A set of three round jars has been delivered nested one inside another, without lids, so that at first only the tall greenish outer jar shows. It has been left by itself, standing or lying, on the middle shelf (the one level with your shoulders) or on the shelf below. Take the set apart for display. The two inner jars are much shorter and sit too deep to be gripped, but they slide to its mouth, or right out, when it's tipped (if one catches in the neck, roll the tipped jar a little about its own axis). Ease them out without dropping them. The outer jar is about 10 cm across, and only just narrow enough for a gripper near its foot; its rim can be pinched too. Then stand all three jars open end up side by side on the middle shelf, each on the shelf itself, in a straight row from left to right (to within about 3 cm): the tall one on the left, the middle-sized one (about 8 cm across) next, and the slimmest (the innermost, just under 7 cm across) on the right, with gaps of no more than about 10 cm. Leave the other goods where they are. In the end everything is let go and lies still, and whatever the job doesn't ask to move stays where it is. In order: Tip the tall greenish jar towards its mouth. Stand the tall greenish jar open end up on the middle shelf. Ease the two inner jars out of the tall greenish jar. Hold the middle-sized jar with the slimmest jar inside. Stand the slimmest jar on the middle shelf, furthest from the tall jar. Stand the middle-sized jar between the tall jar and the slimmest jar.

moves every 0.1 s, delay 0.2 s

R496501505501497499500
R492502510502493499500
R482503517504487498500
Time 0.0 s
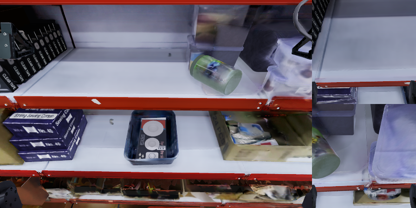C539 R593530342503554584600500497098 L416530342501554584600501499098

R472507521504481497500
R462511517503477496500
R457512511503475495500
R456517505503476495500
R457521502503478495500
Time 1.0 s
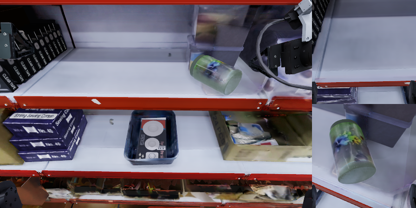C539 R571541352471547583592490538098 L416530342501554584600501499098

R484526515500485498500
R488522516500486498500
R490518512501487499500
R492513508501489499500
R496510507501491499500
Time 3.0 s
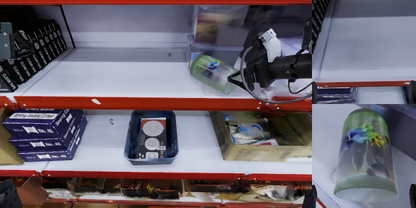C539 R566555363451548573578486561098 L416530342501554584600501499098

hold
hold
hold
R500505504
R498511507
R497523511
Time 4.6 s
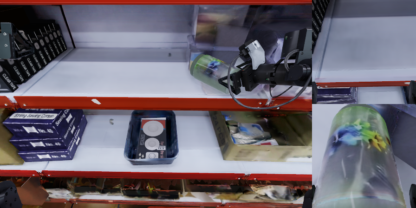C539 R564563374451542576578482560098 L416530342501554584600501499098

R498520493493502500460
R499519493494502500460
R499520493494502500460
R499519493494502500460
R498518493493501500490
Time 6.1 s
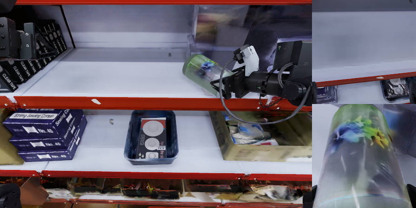C539 R551563366447532578581494558089 L434532342520558579598487485098

R469480490502504519490 L538508498493501486500
R466480488502502519490 L539509499492501486500
R465481486503501519490 L539510499492501486500
R465482484502500519490 L539511499492501486500
R465485484501500519490 L540511498492502486500
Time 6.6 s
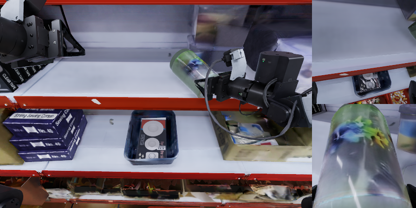C539 R539560362447520582585508553089 L451533340535559573593471479098

R466488485501500519490 L540512498491502487500
R469489486500501518490 L540512497491502487500
R470489486499501518490 L541512497491502487500
R473485488501503518490 L540512497491502487500
R477481491502505518490 L539512497491502488500
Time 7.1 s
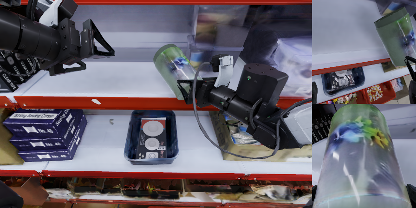C539 R522558352441507581579527555089 L471536339552556564584452473098

R482476494503506517490 L535512497491502490500
R486472497505506516490 L530511497492502491500
R489470499506506515490 L525510497493501492500
R491471500505505513490 L520509497494501494500
R493471501505504512490 L517509496494502495500
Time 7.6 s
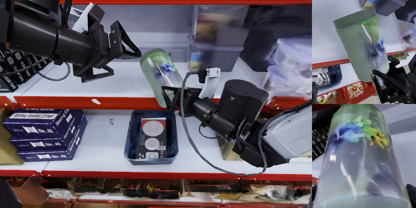C539 R512560347442501582575539553089 L484537338562553559576441473098

R494468502506503512490 L515508497495502496500
R493468503507503512490 L514508496496502497500
R493469503507502511490 L513508496496502497500
R492469503507502511490 L512508496496502497500
R492467502507502511490 L512508497496502497500
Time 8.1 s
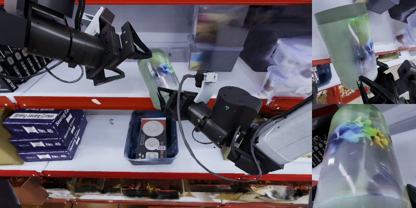C539 R510560345445498583574544550089 L490538338565551556572436474098

R492467502507501510490 L511508496496502498500
R494466504507501510490 L508507496496502498500
R495465506507501509490 L506506496497502499500
R495466506507501509490 L505505497
R495465506508501509490 L504505497
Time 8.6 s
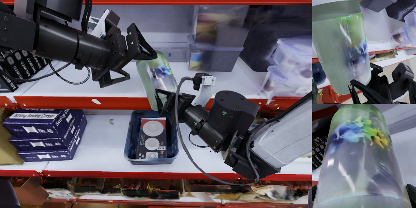C539 R508560343446497584574547549089 L493539338567551554570433475098

R495465506508500508490 L504505497
R495465506508500508490 L504505497
R495469505507500507490 L503505498
R497477503505500505490 L502504498
R500486501503500503490 L501502499
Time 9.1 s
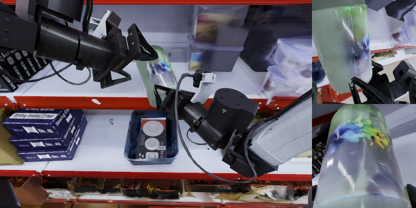C539 R507555344447491584571549551089 L494540337568551553570433475098

R501491500
R501492500
R500494500
R500496500
hold
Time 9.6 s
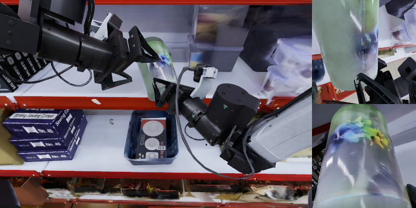C539 R507552345447488584570550552089 L494540337568551552569432475098

hold
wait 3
L504505503499497502500
L507509506498494505500
L513517513496488509500
L514517521496483512500
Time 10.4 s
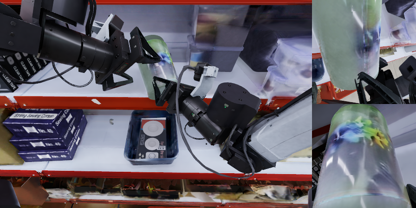C539 R507552345447487584570549552089 L495542336568553551570433476098

L508504520499485508500
L505498523502486505500
L504495522503489502500
L505496519503492502500
L505497518503494500500
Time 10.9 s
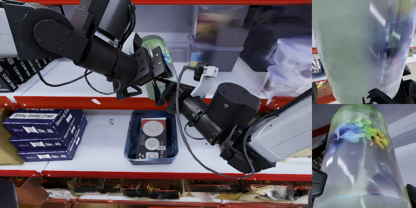C539 R507552345447487584570549552089 L502552341554565553581442490098

L506493517504495499500
L504494516504496500500
L503495515503496500500
L502494514503496500500
L502495514503496500500
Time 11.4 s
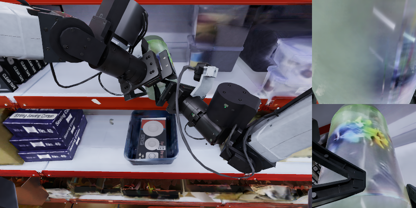C539 R507552345447488584570549552089 L505555344553566554581442491098

L502497513503496501500
L501499513503497501500
L502501513503497502500
R498500498 L501501511502498502500
R498500498 L499501510502498503500
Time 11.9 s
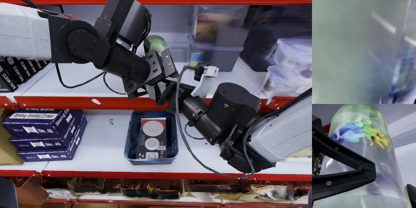C539 R508552345448488585571549550089 L506555346553564556580440492098

R498500498 L499501509502498503500
R497500498 L499501508502499503500
R497500498 L499501509502498503460
R497500498 L499501508502498503460
R497500497 L499501507502499503460
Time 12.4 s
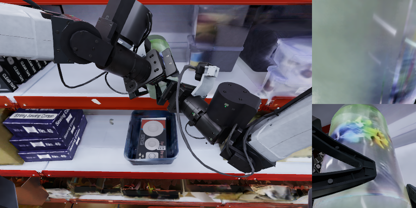C539 R508552346449488585572549550089 L507555347553563556579440493095

R496500497 L499501506502499503460
R496500497 L498501506502499504460
R496500497 L498501506502499503490
R496500497 L498501506502499503490
R496500497 L498501506502499503490
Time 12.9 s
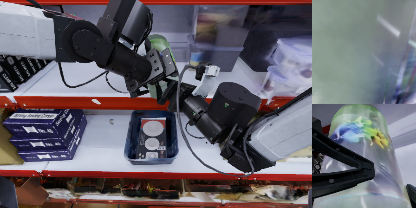C539 R508552346449488585572549550089 L507555347553564556580440493094

R496500497 L498501506502499503490
R496500497 L498501506502499503490
R496500497 L498501506502499503490
R496500497 L498501505502499503490
R496500497 L498501505502499503490
R496500497 L498501506502499503490
R496500497 L498501506502499503490
R497500497 L498501506502499503490
R497500497 L498501505502499503490
R497500497 L498501506502499503490
R497500497500498499514 L498501506502499503490
R497500497500498499511 L498501506502499503490
R497500497500498500509 L498501506502499503490
R500497499 L500501504502500503490
R500498499 L500501504502500503490
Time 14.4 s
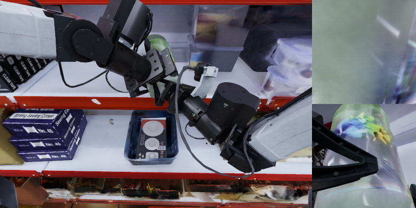C539 R507553345448489584571548551097 L506555347552564556580440494093

R500497499 L500501504502500502490
R500498499 L500501504
R500498499 L500501504
R504499494 L497501508502500503490
R507500488 L494500511503500503490
R514502478 L491500514507502507490
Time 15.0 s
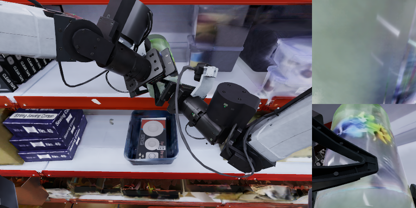C539 R507553345448489584571548551097 L506555348552564556580441493093

R519503470 L486500518512503511490
R520506471499500501460 L481500522517503515490
R520511477497501501460 L477501523520503517490
R520519499490505504460 L475503518520504520490
R523532520483511504467 L476499514520506520490
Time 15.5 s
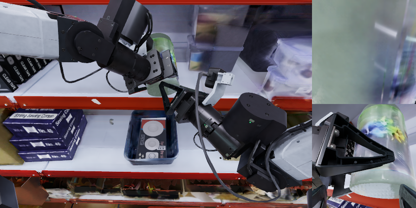C539 R509546331440479578561551561059 L504557351549563560585452481093

R521535531479512507480 L477492514521506520490
R521532535478512510500 L477489513522506520490
R520530539478513511500 L476487512522506520490
R519530540477513512500 L475485511521505520490
R519531540477513512500 L474482510521505520490
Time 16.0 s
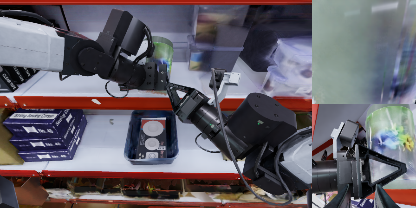C539 R509547333440482578551566555027 L499561355541562567591478465093

R520531540477513512500 L474478510522505519490
R520531540477513512500 L474477509521505520490
R520531539477513512500 L474477509521504521490
R520531539477513513500 L474477508520504521490
R521531539477513513500 L473478507520503521490
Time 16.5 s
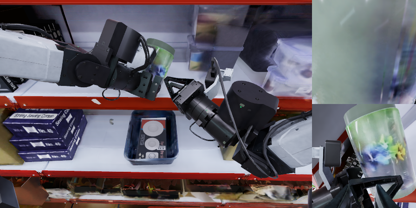C539 R508548341441488580533587537027 L492563359532556576587514453093

R521532540477513512500 L472476507519503521490
R522531539477513512500 L472477506519502522490
R522531539477513512500 L472476506518502523490
R522531539477513513500 L472477505517501523490
R522532539478513513500 L471476504517501523490
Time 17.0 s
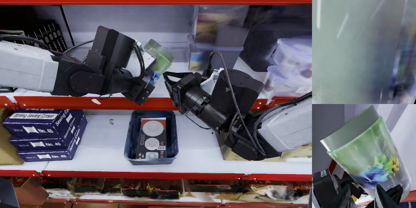C539 R507549349442495581513598516027 L486562361523549584574547452093

R523534539477513513500 L471476503517500523490
R523535539477513512500 L471474502516500523490
R523534539477513512500 L471474502515499523490
R523534539478514512500 L471475501514499524490
R525533542478515512500 L475477498513500525490
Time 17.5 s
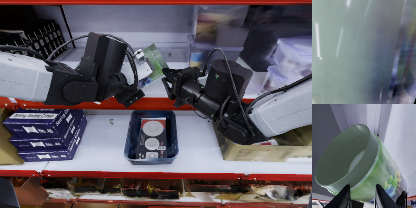C539 R506551355440499580494600496027 L479561362513542590556572458093

R523530541482517507500 L477480495512501526490
R520526540487518504500 L477482494510502527490
R514522538491518500500 L480483493509503527490
R513523536493518497500 L483484493508503525490
R518523533494518496500 L487486493506502520490
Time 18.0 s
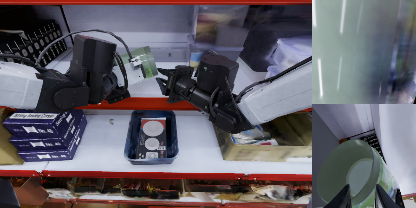C539 R501553361437504577479595477027 L468556363498529596528592472093

R520521533496519496500 L490490492503503518490
R522518534496520496500 L491493493502503517490
R522517535497520495500 L491495492502503516490
R524514535498521496500 L492497493502503515490
R527513535498521496500 L494499493500503513490
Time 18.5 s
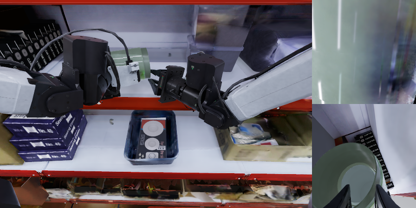C539 R496555362435508575481594474027 L463551363491522597509597479093

R527513536498521496500 L495501493499503513490
R527511536499522496500 L494502493499503514490
R527510536499522497500 L494503492499503514490
R529510535499522497500 L496505493499504511490
R531509535500522497500 L498506494498504509490
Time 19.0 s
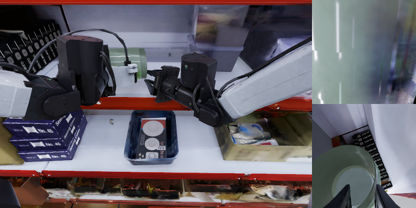C539 R493556363434509575482594472027 L461549362487517598500598482093

R533508535500522497500 L499507494497504508490
R533508535500522497500 L499507494497504507490
R533507535500522497500 L500507494497504506490
R535507536500522497500 L501508496497504506490
R536506534500522497500 L502507498497503504490
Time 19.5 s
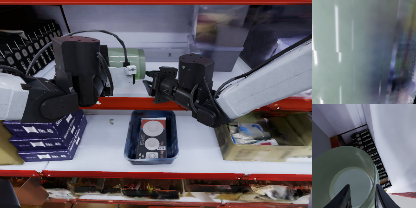C539 R492557363434510574482594472027 L460548362487516598496599483093

R535503531501521497500 L502506498498502503490
R531499526502520498500 L499504498
R519505512500513497500 L500494501502499497490
R505518495497505495500 L502480505506498491490
R500518492497501495500 L502480505506497491490
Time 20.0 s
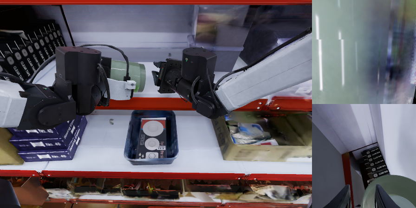C539 R500554374447506585476595478027 L460556359490523597483595475093

R499518492497499496500 L501481504505497491490
R497517492497498497500 L501484503504498493490
R497513494497498498500 L499489502503498495490
R497508496 L498494501502498497490
R498505498 L498496500
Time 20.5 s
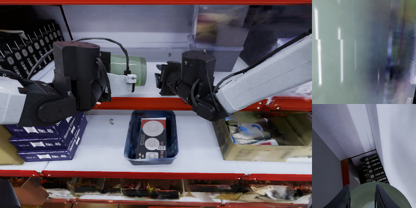C539 R502557373451509587478595478027 L461552361491520598489597479093

R498503499 L498497500
R499502499 L499498500
R499502499
R499502499
hold
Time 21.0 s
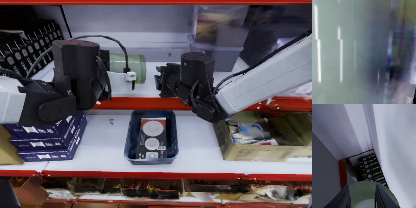C539 R502558373451510587479595477027 L461551361490519598491597480093

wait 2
L501495500500502503490
L501490500500504506490
L502482499500508512490
L502476499500512516490
L505473499500515519490
L505472501500516520490
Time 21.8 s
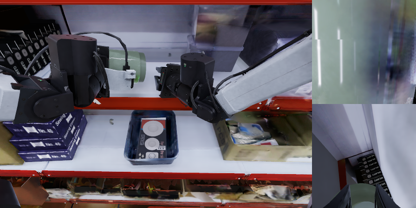C539 R502558373451511587479595477027 L461547360491518598485597481093

L505478501500515518490
L505483501500513516490
L505492500499510511490
L505498500499507508490
L503501500499505505490
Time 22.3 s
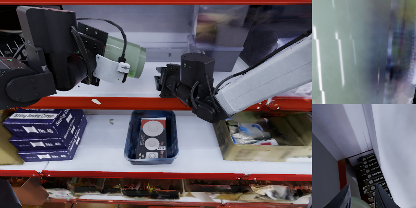C539 R502558373451511587479595476027 L461537360502517599465593485093

L502502501499503503490
L501501501499503502490
L501501501499503501490
hold
hold
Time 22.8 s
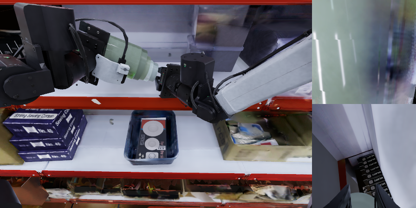C539 R502558373451511586479595476027 L462537360504517598460591486093

L500505500500501497490
L497509499501500494490
L494519499501500488490
L491534498499500483490
R502499494 L491547497497500481490
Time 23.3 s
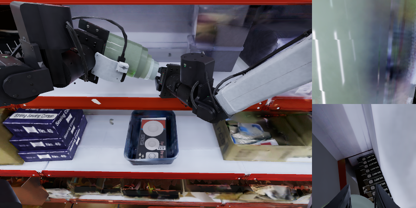C539 R502558373451511586479595476027 L462535361507513599465593491093

R505498488 L492550497496500480490
R508493476503501495540 L493547496496501479490
R511482468507502492540 L494547497495501479490
R510478476508503494540 L497542498494501485490
R508485480508505490522 L499535498493501489490
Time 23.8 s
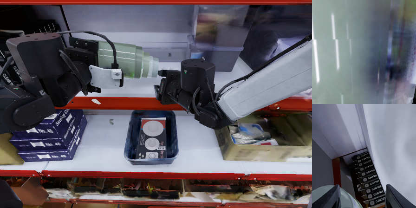C539 R501559365448513585483595475066 L458544360510506599490599495093

R506484483509506489510 L500528497494500491490
R504479480510505489500 L500524497495500492490
R506478484510505491500 L499525497495499494490
R508482492507505493500 L499525497494499496490
R507485495506505494500 L499525497494499498490
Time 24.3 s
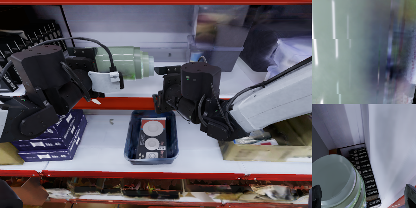C539 R500558356450513585494598481088 L459547360512506599501600494093

R505484496506505496500 L499523497495499499490
R503483495506505496500 L499523497495500499490
R504482496505505497500 L498519497496499500490
R504481496505505497500 L499510498
R503477497506504499500 L499503499
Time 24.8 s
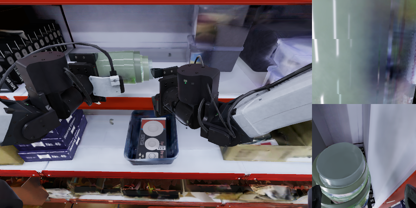C539 R499558352452515586503599485088 L458553360512510599503599490093

R502477498506504499500
R504477501506504500500
R505478502505504501500
R505477504505504502500
R505477503505504502500
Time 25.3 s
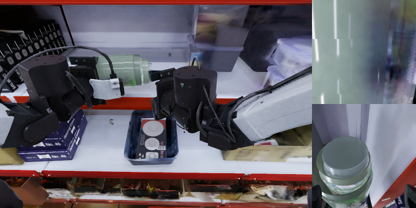C539 R498558350453515587506599486088 L458554360512510599504599489093

R504477503505503502500
R504477503504503502500
R503480503504503502500
R501486503503502502500
R500493502
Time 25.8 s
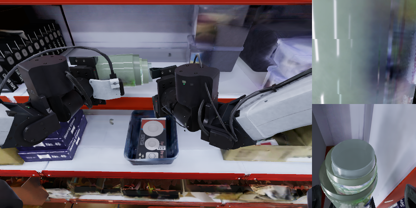C539 R499555350454513588505599488088 L458554360511510599504599489093

R500497501
R499497501
R499498500
hold
hold
